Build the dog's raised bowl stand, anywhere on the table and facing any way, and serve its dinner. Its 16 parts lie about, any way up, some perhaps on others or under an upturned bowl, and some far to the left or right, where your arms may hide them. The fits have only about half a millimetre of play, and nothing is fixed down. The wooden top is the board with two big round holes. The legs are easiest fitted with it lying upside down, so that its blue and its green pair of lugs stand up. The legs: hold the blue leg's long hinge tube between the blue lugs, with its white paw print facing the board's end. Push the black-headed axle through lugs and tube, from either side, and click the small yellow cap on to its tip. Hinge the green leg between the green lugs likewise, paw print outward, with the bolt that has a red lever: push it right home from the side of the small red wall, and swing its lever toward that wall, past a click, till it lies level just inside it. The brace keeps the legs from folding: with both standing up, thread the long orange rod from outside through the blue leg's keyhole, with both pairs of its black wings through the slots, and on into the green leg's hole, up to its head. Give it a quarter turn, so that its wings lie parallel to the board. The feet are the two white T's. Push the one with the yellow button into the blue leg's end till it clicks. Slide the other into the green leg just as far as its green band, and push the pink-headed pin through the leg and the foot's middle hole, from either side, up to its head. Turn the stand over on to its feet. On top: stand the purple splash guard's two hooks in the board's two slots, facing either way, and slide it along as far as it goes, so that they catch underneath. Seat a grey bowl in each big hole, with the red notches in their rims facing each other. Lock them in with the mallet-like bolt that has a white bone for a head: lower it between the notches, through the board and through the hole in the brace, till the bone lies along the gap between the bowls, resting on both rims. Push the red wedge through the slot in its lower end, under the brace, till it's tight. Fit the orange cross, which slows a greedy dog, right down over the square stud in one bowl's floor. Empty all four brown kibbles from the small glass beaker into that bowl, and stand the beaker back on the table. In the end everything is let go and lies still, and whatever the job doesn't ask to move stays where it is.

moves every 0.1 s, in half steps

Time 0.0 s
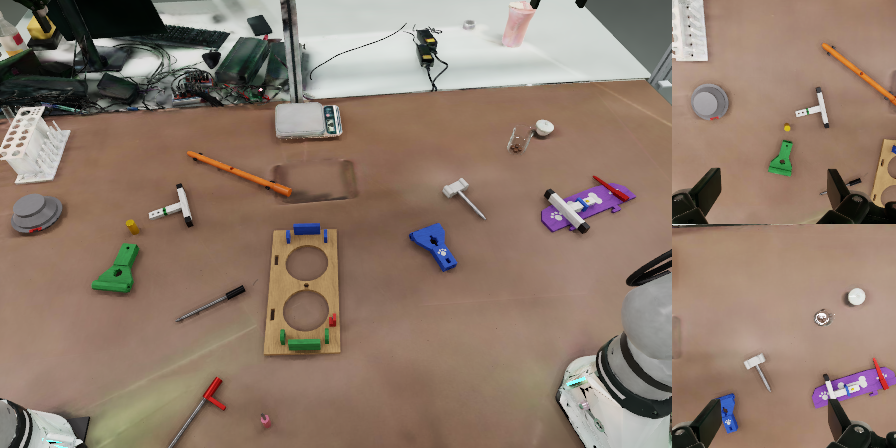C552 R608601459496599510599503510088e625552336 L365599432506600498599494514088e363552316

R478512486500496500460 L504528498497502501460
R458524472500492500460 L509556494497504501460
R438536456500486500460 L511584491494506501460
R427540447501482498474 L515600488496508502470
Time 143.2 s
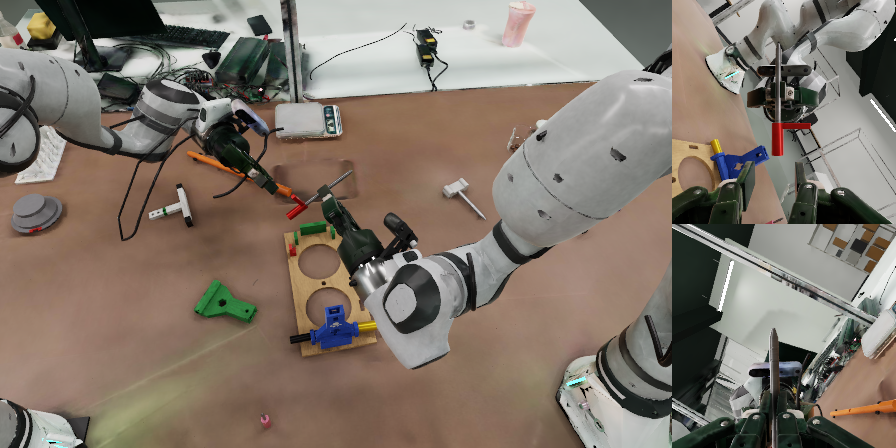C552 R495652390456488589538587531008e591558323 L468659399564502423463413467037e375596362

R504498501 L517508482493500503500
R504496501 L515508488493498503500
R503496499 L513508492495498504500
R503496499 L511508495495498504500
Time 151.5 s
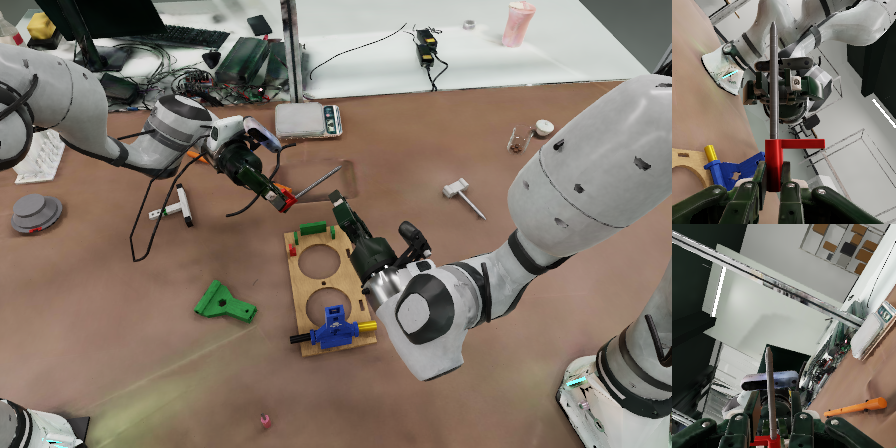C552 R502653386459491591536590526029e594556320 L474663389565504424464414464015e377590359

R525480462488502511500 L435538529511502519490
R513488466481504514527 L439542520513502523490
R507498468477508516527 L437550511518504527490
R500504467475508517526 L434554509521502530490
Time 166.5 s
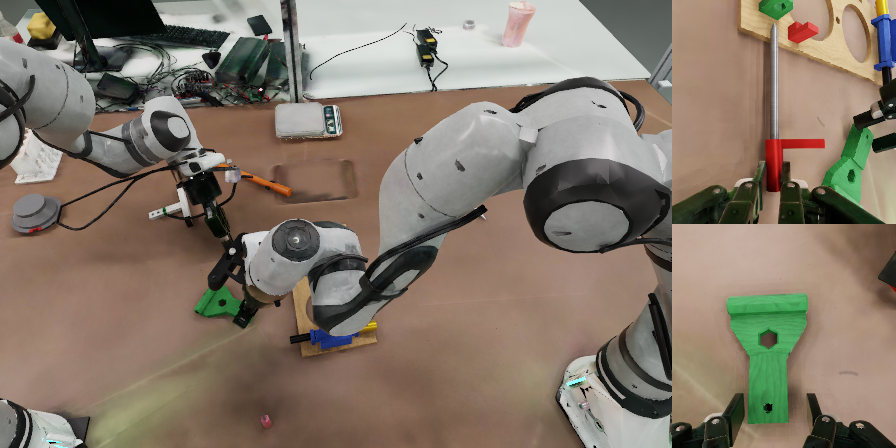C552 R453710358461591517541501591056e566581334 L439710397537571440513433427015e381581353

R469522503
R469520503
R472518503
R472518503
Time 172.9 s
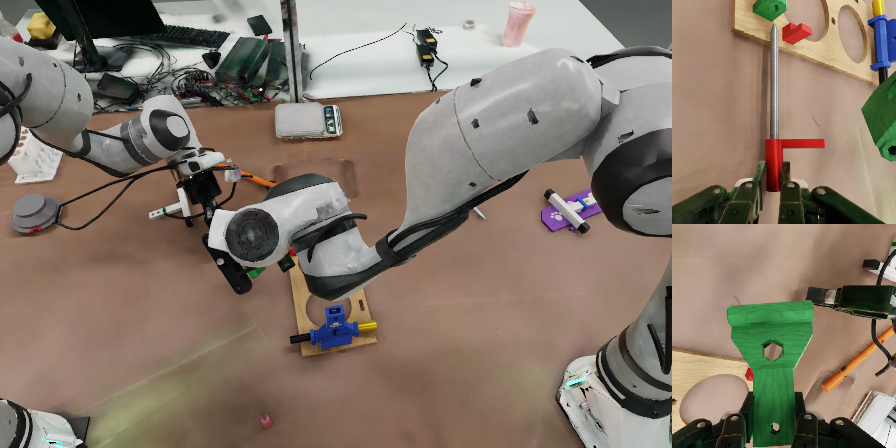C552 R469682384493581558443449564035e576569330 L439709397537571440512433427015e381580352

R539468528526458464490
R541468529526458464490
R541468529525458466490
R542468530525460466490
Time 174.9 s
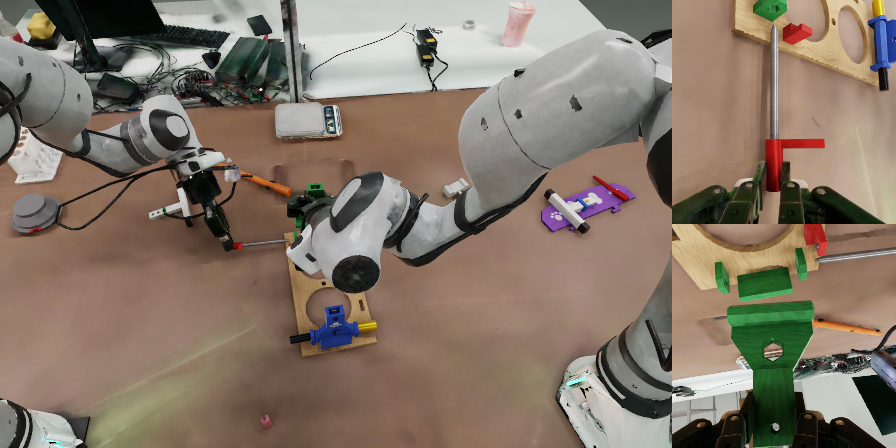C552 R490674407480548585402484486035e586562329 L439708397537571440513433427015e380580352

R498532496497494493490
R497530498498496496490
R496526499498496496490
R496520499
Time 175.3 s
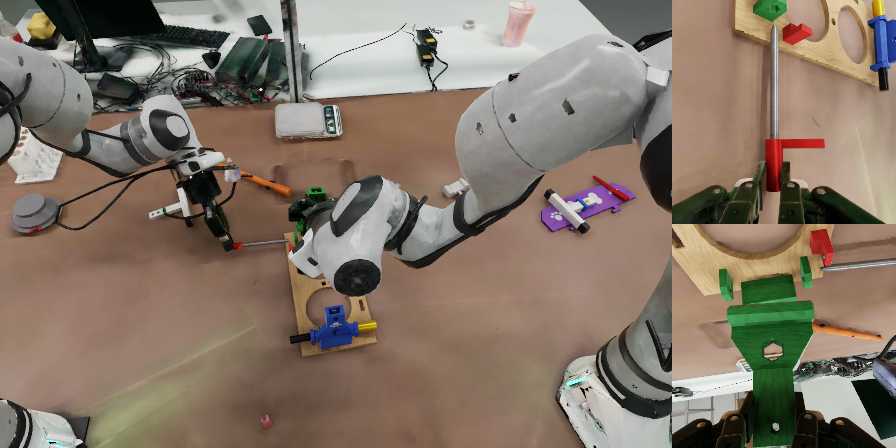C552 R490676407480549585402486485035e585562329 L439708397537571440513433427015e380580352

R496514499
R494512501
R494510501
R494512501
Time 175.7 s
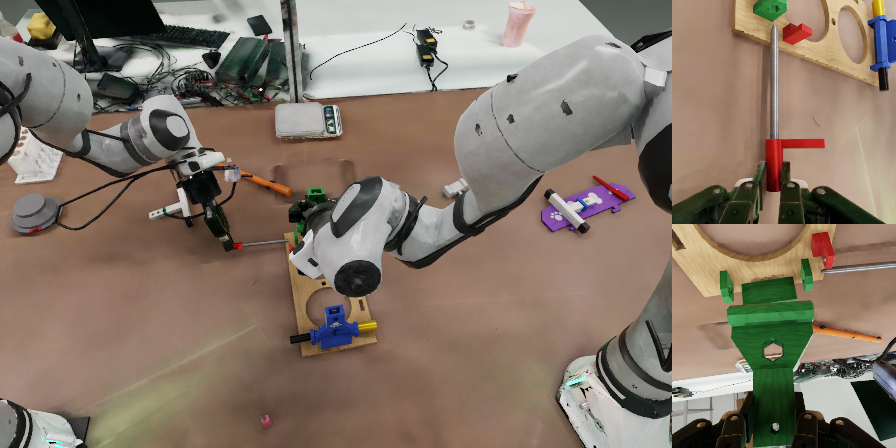C552 R490677407480549585402486485035e585562329 L439708397537571440513433427015e380580352

R494510501
R494506501
R494502501
R493498500
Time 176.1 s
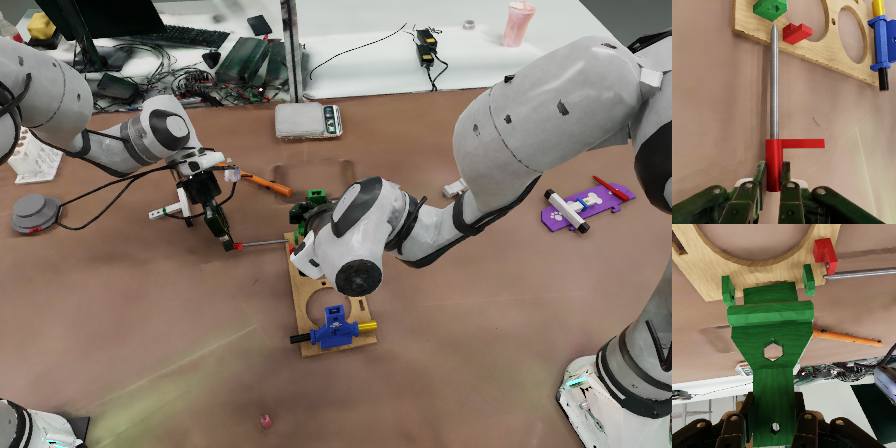C552 R490678407480550584402487484035e584563330 L439708397537571440513433427015e380580352

R493498500
R496498499
hold
hold
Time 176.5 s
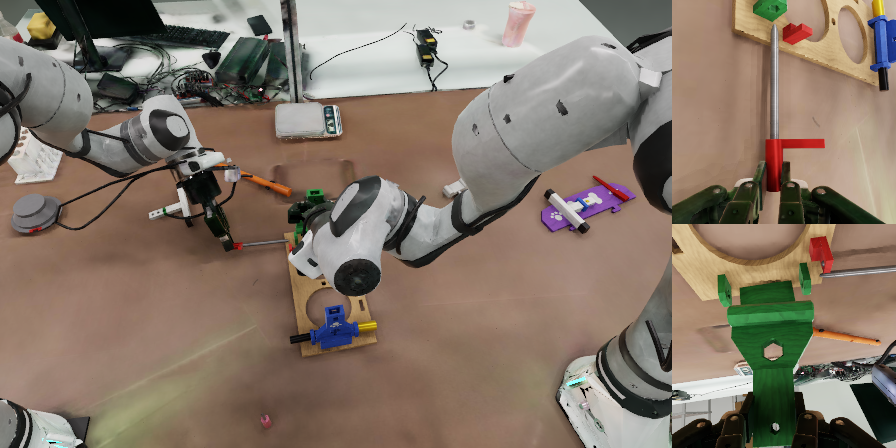C552 R489678407479550584402486484035e584563330 L439709397537571440513433427015e380580352

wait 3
R501504503502500501490
R498510503502500504490
R497516505504500508490
R497520505505500511490
R498524506503502509490
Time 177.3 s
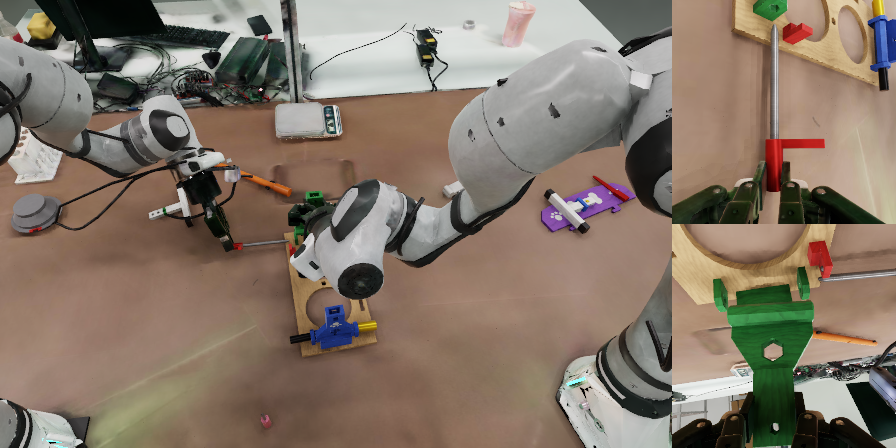C552 R489680407477549584403485482035e583564330 L439709397537571440513433427015e380580352

R499522504503502507490
R501516506504504505490
R502508504504504505490
R507502504504504505490
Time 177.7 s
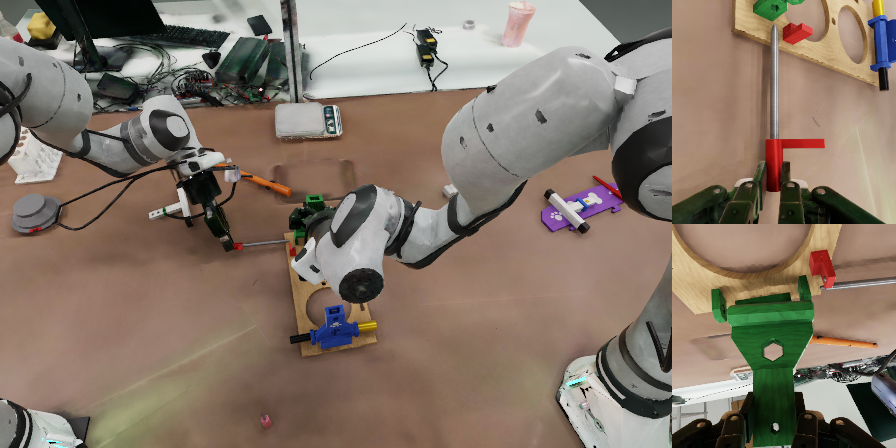C552 R489683407476548584403484482035e581565331 L439709397537571440513433427015e380580352

R511500502
R514500504503502502490
R518500505
R519500503503504499490
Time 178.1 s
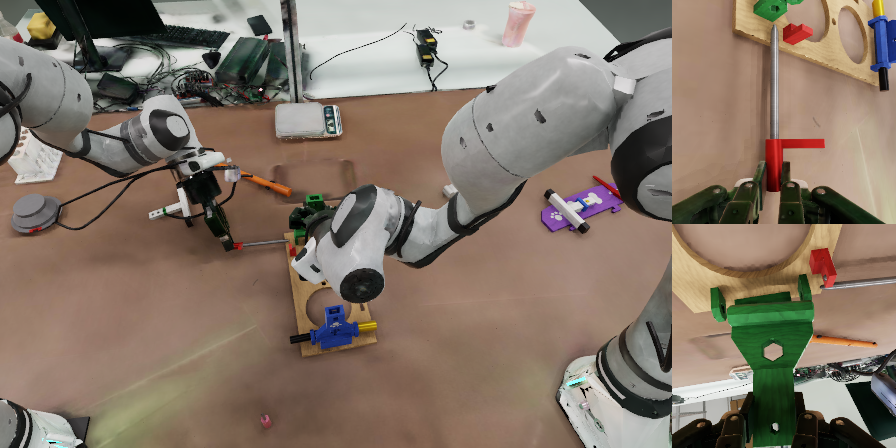C552 R489683408476548585403484482035e581565331 L439709397537571441513433427015e381580352

R521500502
R517500499503504495490
R516502498504504491490
R511504498504504486490
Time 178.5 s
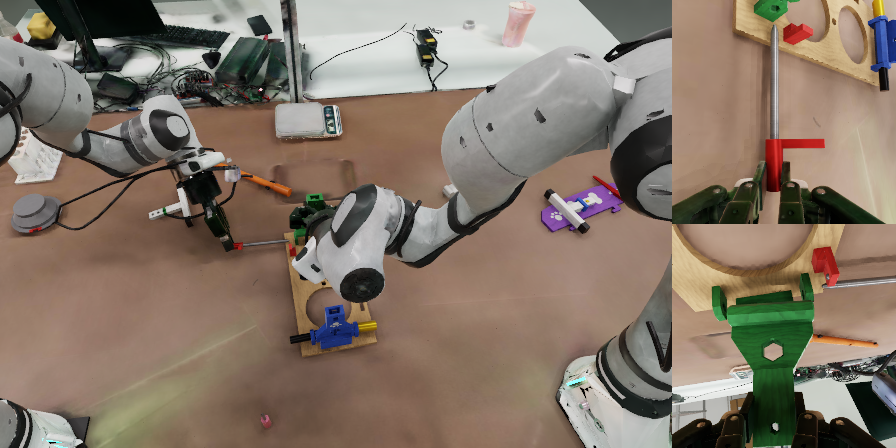C552 R489683408476547585403485481035e581565331 L439709397537571440513433427015e381580352

R507506497505504482490
R504512498505506482490
R501516498504506479490
R503524502504508483490
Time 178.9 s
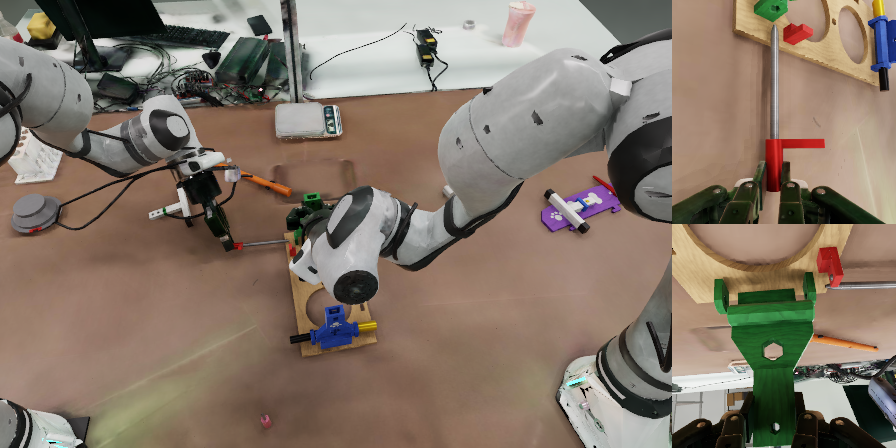C552 R487682408478546586402492480035e580566331 L439709397537571440513433427015e381580352

R505532503501508488490
R508534503498508492490
R510538499497508493490
R508542498496506492490
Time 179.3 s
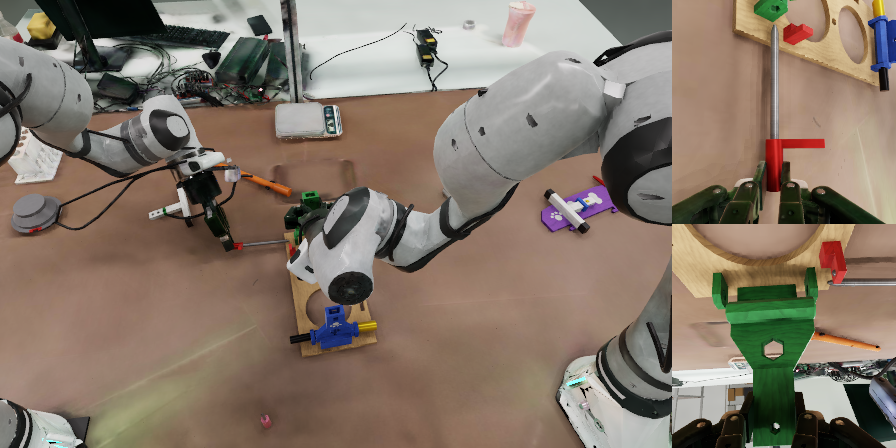C552 R487682409479545587402494480035e580567332 L439709397537571440513433427015e381580352

R508542498496506492490
R508544498496506492490
R509544497496506492490
R508544496494506494490
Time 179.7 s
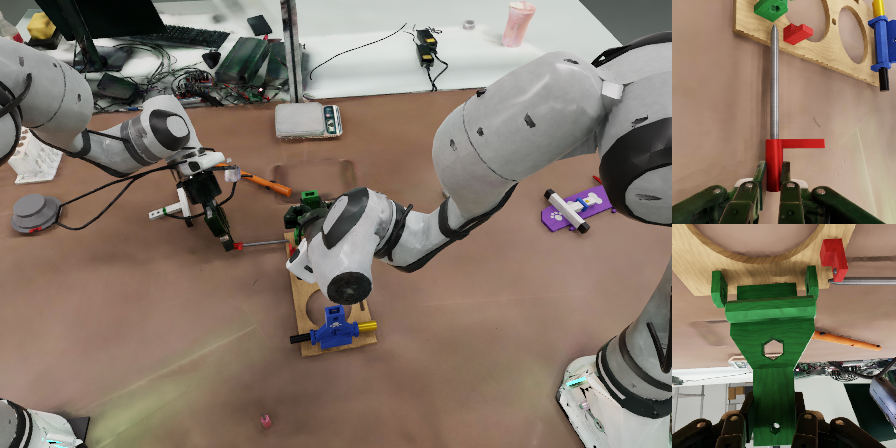C552 R487682410480545587402494480035e579567332 L439709397537571440513433427015e381580352

R509544494494506494490
R509544494494506494490
R509544494494506494490
R509544494494506494490
R510544492494506494490
R510544492494506494490
R506526494496504495490
R505510496498504496490
R504492498498502499490
R500476500500500500490
R505476496503502507490
R511476491504506512490
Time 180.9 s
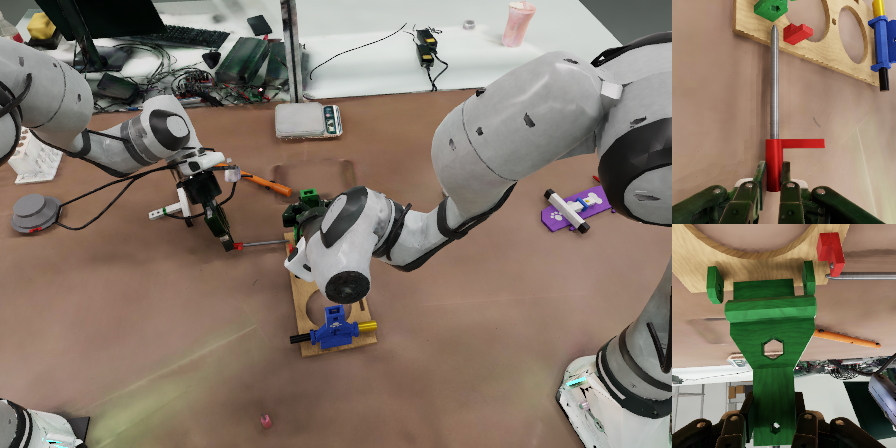C552 R486681410479544587402493480035e579567332 L439709397537571440513433427015e381580352

R519480486507508519490
R522478481509508523490
R525480480509508518490
R525484480508506513490
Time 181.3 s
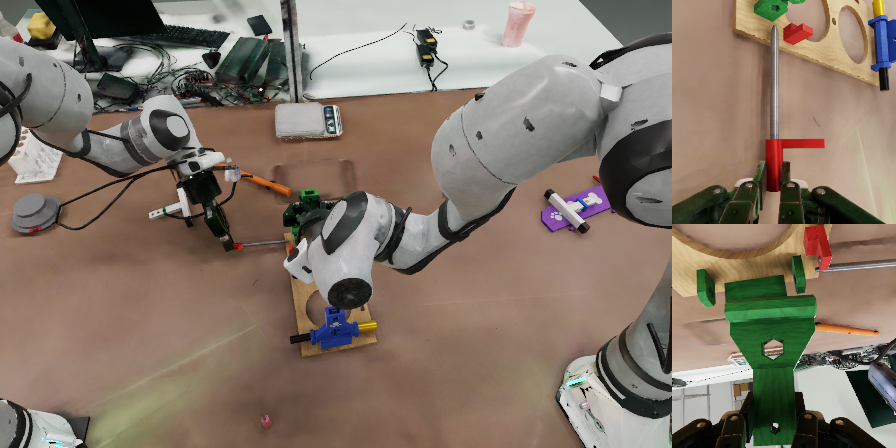C552 R486681409479541589403486483035e579567331 L439709397537571440513433427015e381580352

R524484485507504507490
R522484488506502506490
R521484490505502503490
R520482492505502503490
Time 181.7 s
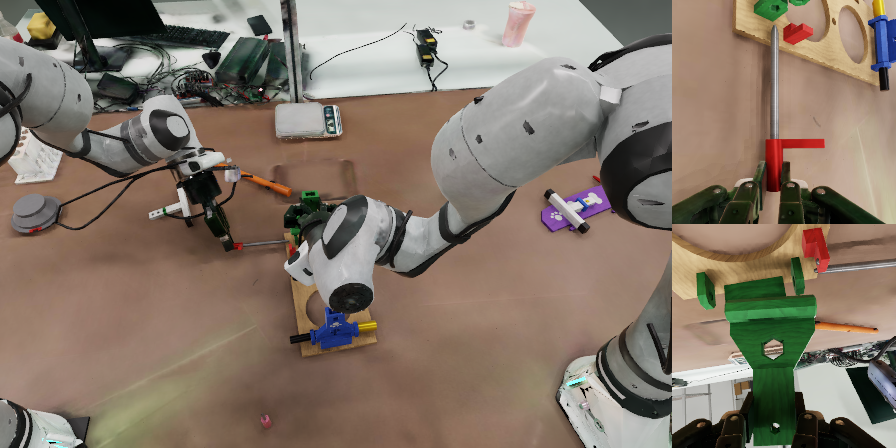C552 R487681409478540589403485483035e579567331 L439709397537571440513433427015e381580352

R520482492505502503490
R518484491
R515484491
R511488495
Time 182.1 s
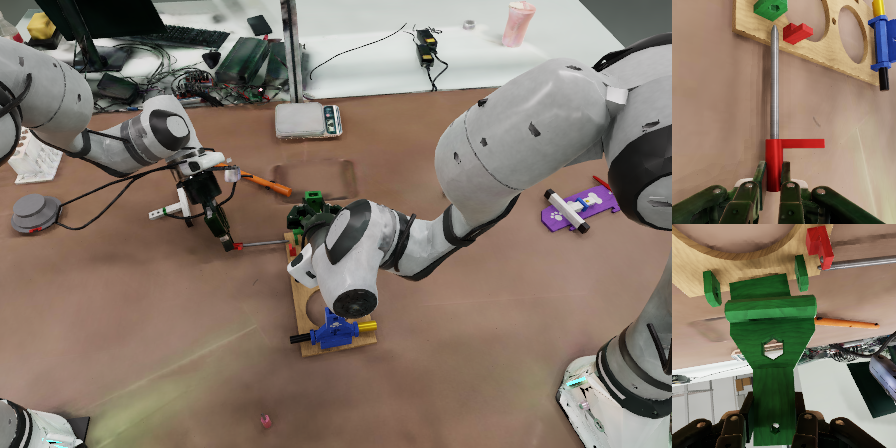C552 R488679407478538590403484484035e580566330 L439709397537571440512433427015e381580352

R507490500
R504496505
R499502504
R498506503
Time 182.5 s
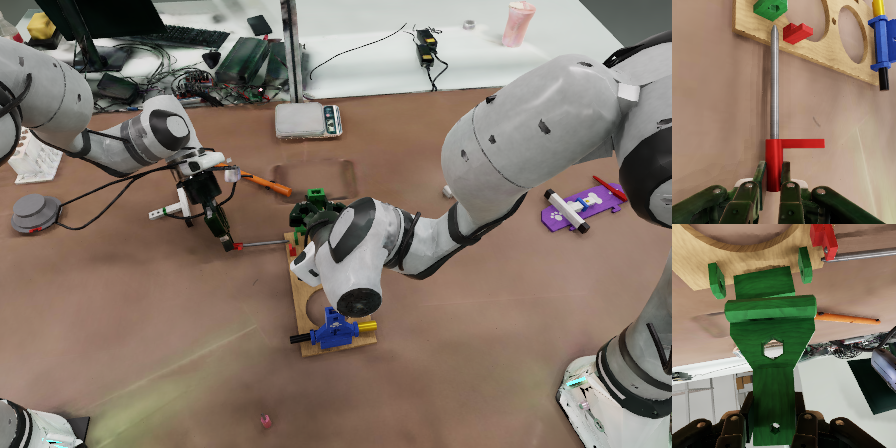C552 R490678408479538590403483484035e581565329 L439709397537571440512433427015e381580352

R494506501
R496508499
R494508501
R494508501
R494508501
R494508501
R494508501
R494506501
R494504501
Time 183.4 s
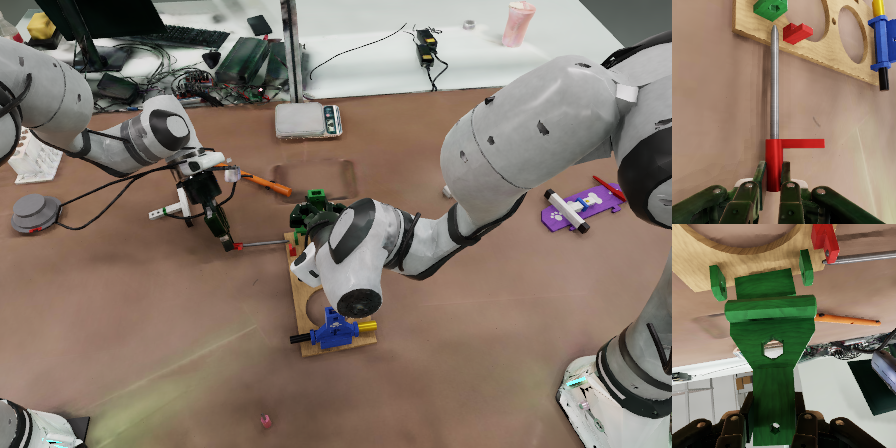C552 R490678407479538590403484484034e581565329 L439709397537571440512433427015e381580352

R494502501
R493500503
R493500503
R496500502
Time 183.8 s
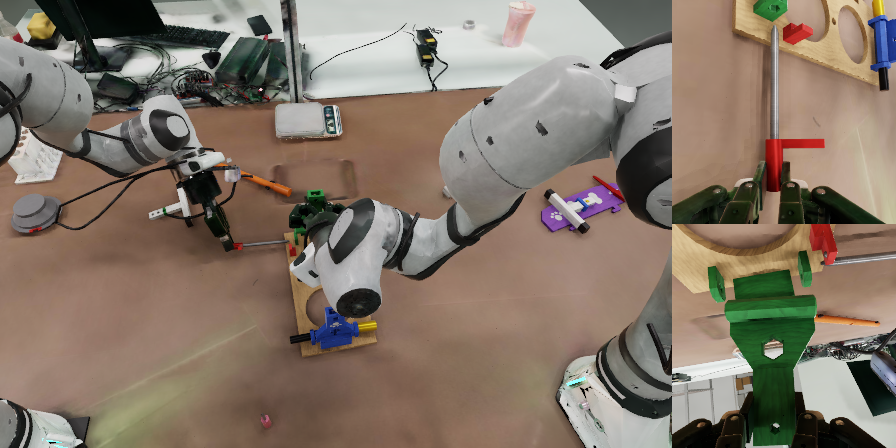C552 R489678408478538590403484484034e581565329 L439709397537571440512433427015e381580352

hold
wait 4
R499506502
R496514502
R496520502
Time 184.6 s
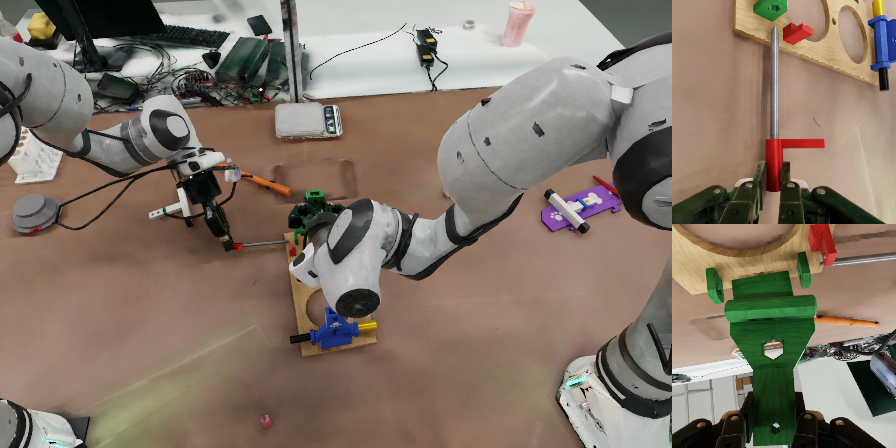C552 R489679408478538590403483484034e580566329 L439709397537571440512433427015e381580352

R496524502
R498520503
R501516503
R505506503
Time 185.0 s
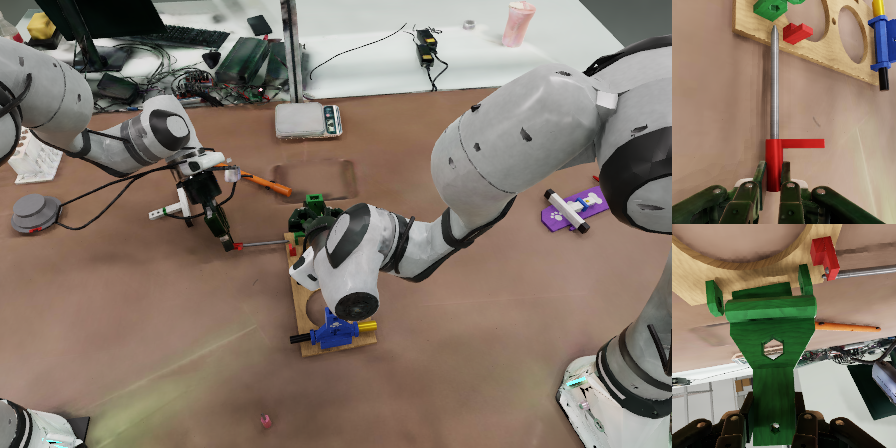C552 R489683408478538590403483483034e578567330 L439709397537571440512433427015e381580352

R509502504
R512498503
R515498503499502497490
R518498502
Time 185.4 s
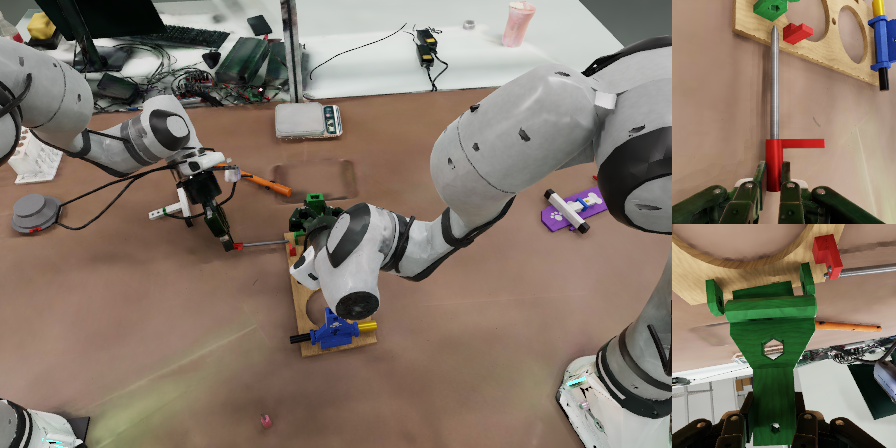C552 R489683409478538590403483484034e578567330 L439709397537571440512433427015e381580352

R519500500
R516500498500500493490
R511500498501500488490
R508502496501500484490
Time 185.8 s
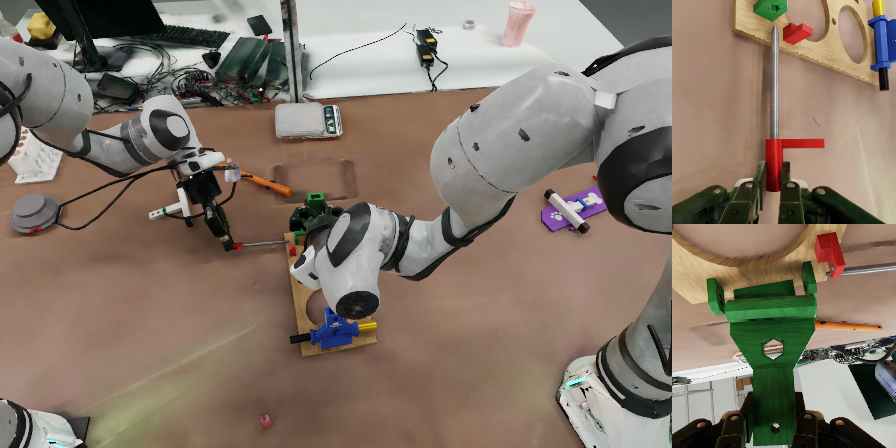C552 R489683409478538590403484483034e578568330 L439709397537571440512433427015e381580352

R505506496502500479490
R499510497503502478490
R497514498502504475490
R498520499502506479490
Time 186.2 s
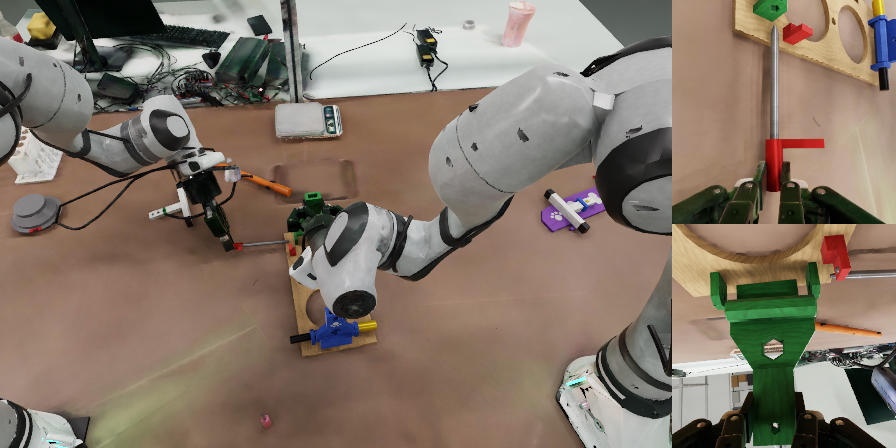C552 R488682409479538590402491481034e577568330 L439709397537571440512433427015e381580352

R500528500501506484490
R506530499499506487490
R507534497498506489490
R507538497498506489490
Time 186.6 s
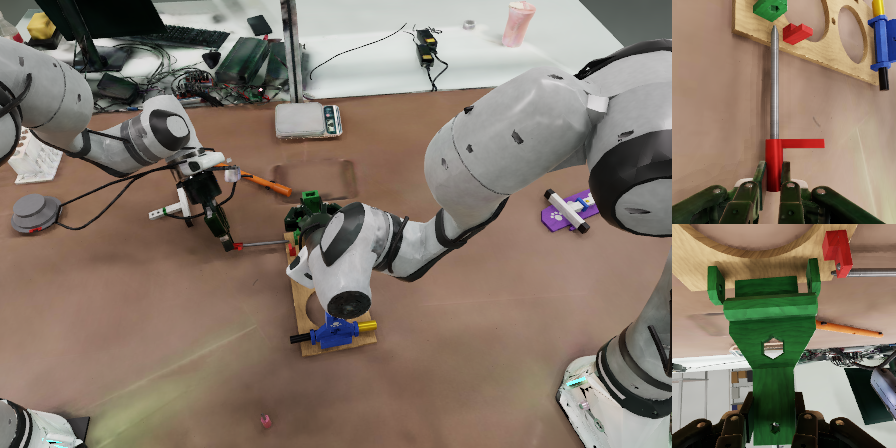C552 R487682410480537591402493481034e577569330 L439709397537571440512433427015e381580352

R507540497497506491490
R505540496497506491490
R506540494495506489490
R507540493495506489490
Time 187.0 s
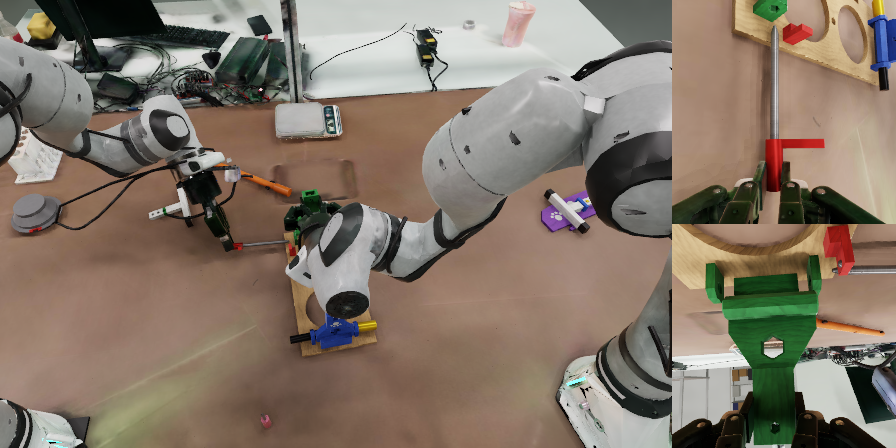C552 R487682411480536591402493481034e576569331 L439709397537571440512433427015e381580352

R508540491495506489490
R508542491495506489490
R508542491495504489490
R509542489494504491490
R508542488494504491490
R508542488494504491490
R506524492496504492490
R504508493496502495490
R502492497499502497490
R500476500500500500490
R505476496501502506490
R509476489503504509490
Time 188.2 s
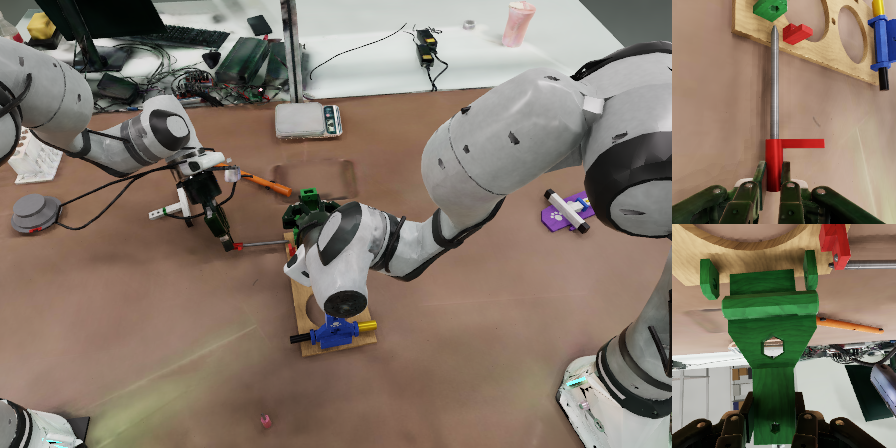C552 R486681411480535591402492482034e576569331 L439709397537571440512433427015e381580352

R517480485504506515490
R520478480506506516490
R524480478507506514490
R526482479506504509490
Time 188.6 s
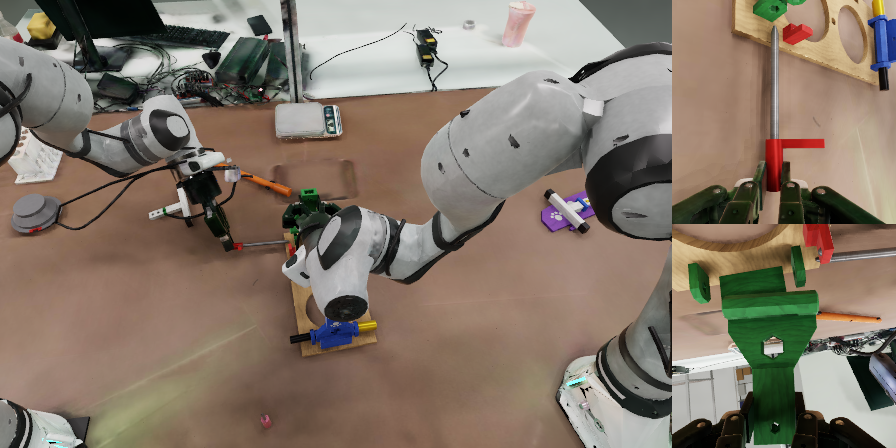C552 R486680410480533592403484484034e576569330 L439709397537571440512433427015e381580352

R525484483507502504490
R522482488
R521482490
R521482490
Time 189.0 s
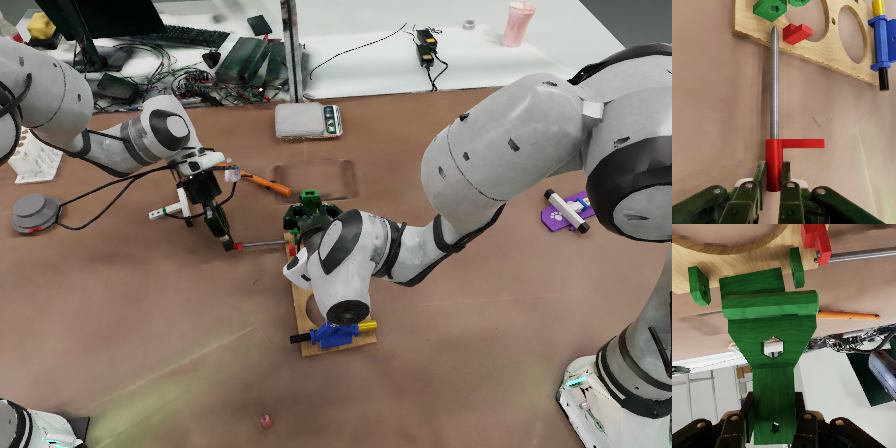C552 R486680409479532593403483484034e576569329 L439709397537571440512433427015e381580352

R521482490
R519484489
R515486491
R511488495
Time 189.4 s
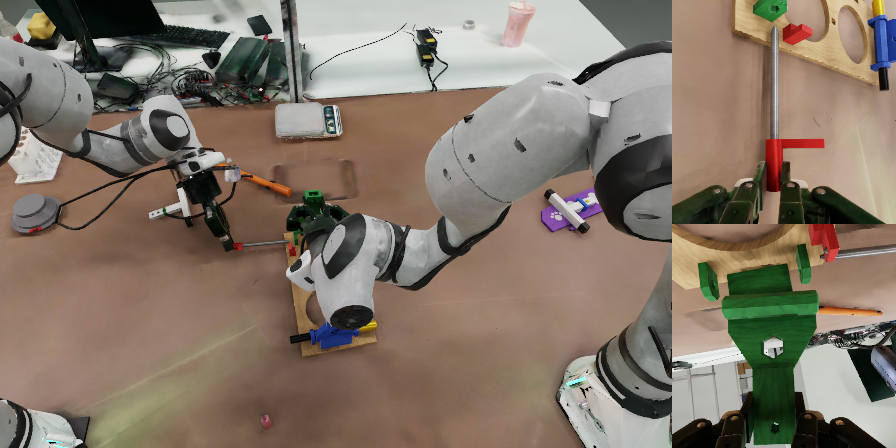C552 R488679408480530593403484484034e577568329 L439709397537571440512433427015e381580352

R506492499
hold
R498502503
R498506503
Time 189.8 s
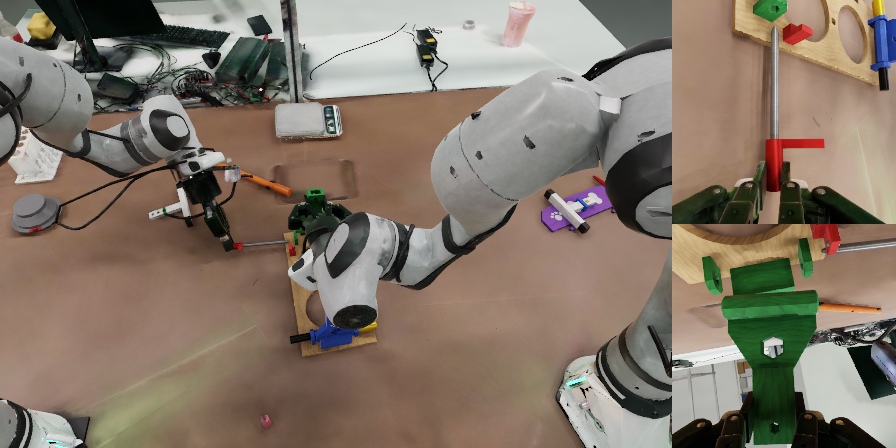C552 R489677408480530593403483484035e578567328 L439709397537571440512433427015e381580352

R498506503
R498506503
R498506503
R496506502
R496506502
R494506501
R494506501
R494506501
R494506501
R496504502
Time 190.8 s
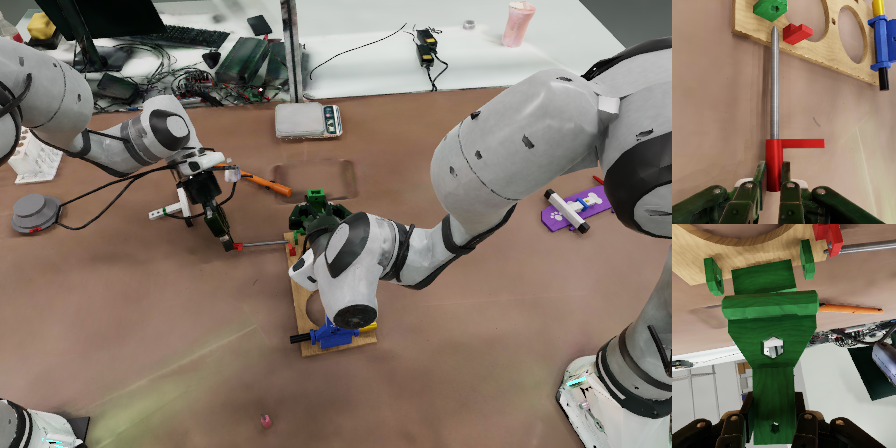C552 R490678408480530593403484484035e578567329 L439709397537571440512433427015e381580352

R494502501
R494500501
R493500503
R496500502
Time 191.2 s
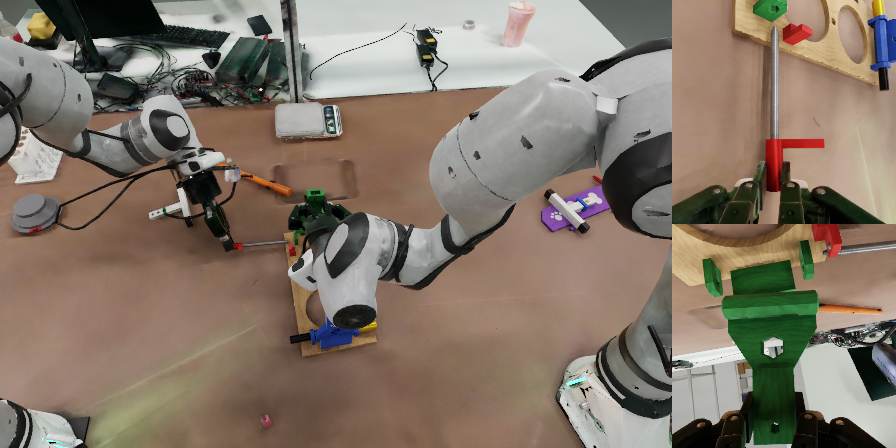C552 R489678408480530593403484484035e578567329 L439709397537571440512433427015e381580352

hold
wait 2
R499508502
R496514502
R496522502
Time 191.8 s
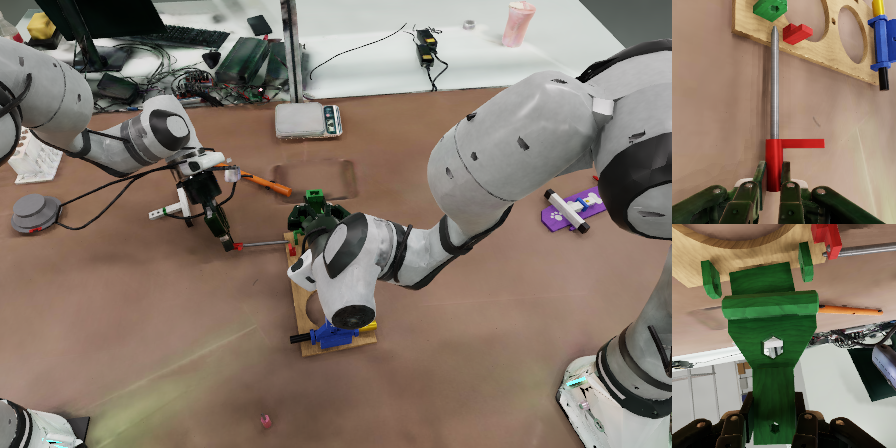C552 R489679408480530593403484484035e577568329 L439709397537571440512433427015e381580352

R496524502
R499522502
R502516501
R506508502
